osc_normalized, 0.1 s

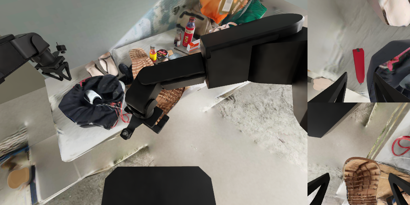R 426 44 83, 9 -8 -99, 59 80 -1, 100. L 623 418 89, -11 -19 -98, -15 -97 21, 43. Base. Camera 220 23 558, 51 0 -86, 0 -100 0

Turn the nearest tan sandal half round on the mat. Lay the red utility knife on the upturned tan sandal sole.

[0.007, 0.003, -0.003, 0.001, -0.013, 0.015, -0.99, 0.000, 0.000, 0.000, 0.000, 0.000, 0.000, 0.12, 0.000, 0.000, 0.000]
